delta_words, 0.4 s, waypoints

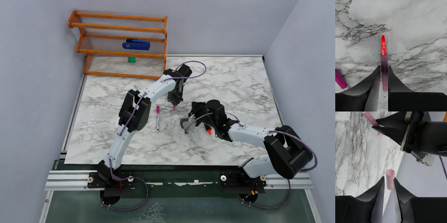R 133 831 507, -61 46 65, -30 -89 34, 11. L 46 910 565, 6 96 27, 99 -2 -13, 11. Camera 941, 1 87 49, 100 -1 0

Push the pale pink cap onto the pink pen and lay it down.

R left 44 up 29 away 18 tipaway 10 ccw 1 tipleft 9 close 11 L left 33 up 66 near 27 tipnear 1 cw 12 tipright 10 close 11
